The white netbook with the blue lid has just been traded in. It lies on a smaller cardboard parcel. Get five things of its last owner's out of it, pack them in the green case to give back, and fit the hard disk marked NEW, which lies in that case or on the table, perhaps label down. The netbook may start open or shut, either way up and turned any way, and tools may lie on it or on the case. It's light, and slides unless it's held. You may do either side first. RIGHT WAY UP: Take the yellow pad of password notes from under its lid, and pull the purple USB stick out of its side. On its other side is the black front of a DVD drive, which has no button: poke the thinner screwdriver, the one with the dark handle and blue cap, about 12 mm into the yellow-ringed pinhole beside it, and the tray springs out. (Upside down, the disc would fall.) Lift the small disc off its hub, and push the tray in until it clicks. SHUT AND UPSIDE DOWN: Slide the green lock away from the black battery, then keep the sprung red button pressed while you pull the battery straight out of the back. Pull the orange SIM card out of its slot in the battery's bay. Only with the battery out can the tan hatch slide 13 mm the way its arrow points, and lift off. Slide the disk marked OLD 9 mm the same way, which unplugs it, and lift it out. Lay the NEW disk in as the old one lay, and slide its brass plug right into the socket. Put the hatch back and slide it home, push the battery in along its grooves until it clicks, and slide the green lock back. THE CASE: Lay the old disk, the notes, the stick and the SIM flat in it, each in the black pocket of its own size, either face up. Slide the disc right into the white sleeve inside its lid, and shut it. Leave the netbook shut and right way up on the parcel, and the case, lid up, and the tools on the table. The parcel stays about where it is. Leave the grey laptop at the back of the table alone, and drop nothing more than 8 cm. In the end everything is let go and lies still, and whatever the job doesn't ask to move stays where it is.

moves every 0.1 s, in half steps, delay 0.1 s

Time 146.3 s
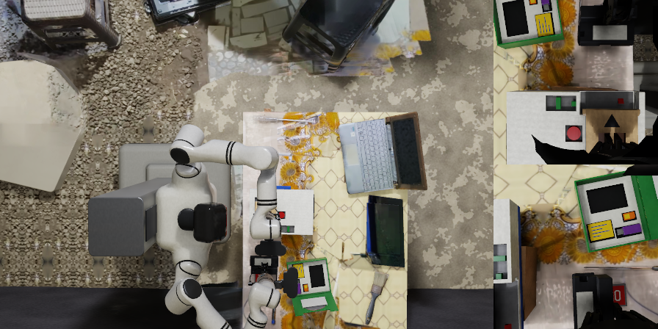C592 R509980141500600500497500400022e491904093 L511974193501600500400501502006e508889245

L504516499501502488495
L504512499
L498508500
L489504502
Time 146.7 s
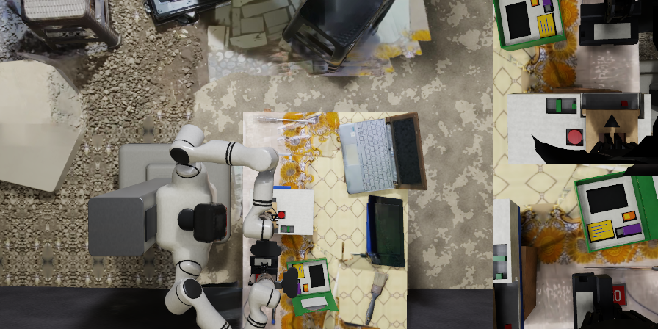C592 R509980141500600500497500400022e491904093 L511976192507600500400507503006e508889244

L494504501500500502495
L498504500499500504495
L500506500500498510495
L500510500501500513495
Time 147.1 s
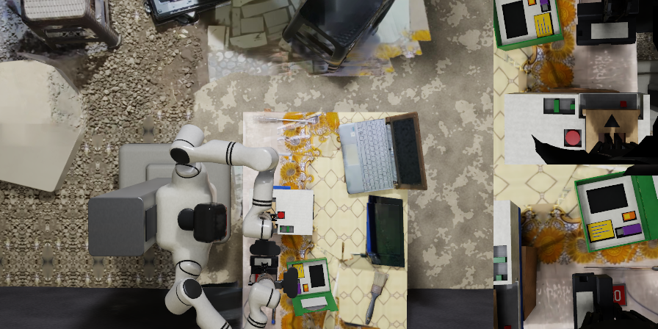C592 R509980141500600500497500400022e491904093 L510977192505600500400505503006e508890244

L502512502500498508495
L503512505
L504508511
L503504515
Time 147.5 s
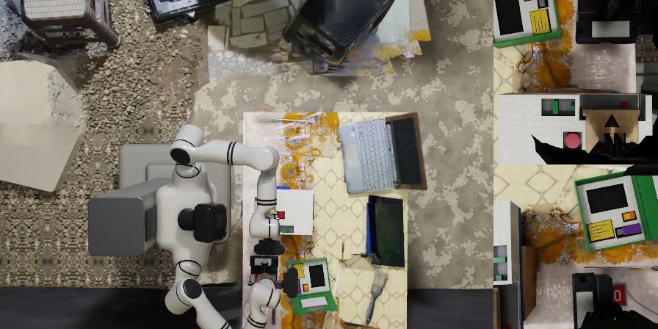C592 R509980141500600500497500400022e491904093 L510979192500600499400500502006e509892245

L504502519
L505502522
L505502515
L504500517
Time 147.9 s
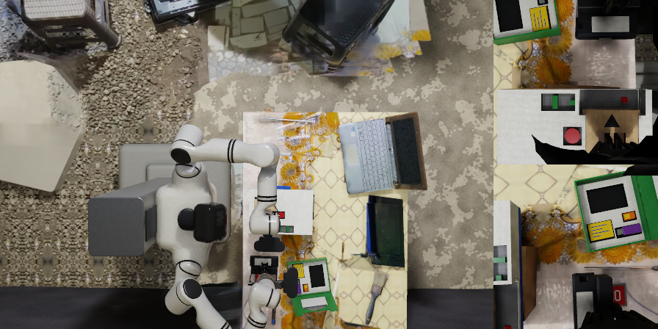C592 R509980141500600500497500400022e491904093 L510979194500600499400500502006e509892247

L504500519
L504500517
L504500509
L503500507
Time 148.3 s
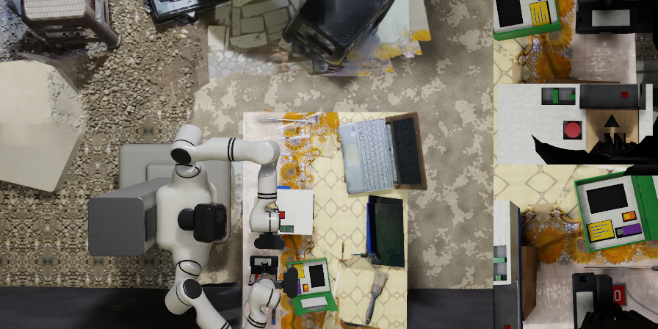C592 R509980141500600500497500400022e491904093 L510979197500600499400500502006e510892249

L503500505
L503500505
L503500505
L503500505
L503500505
L501500504
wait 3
L502502502502500502514
L502502502502500502507
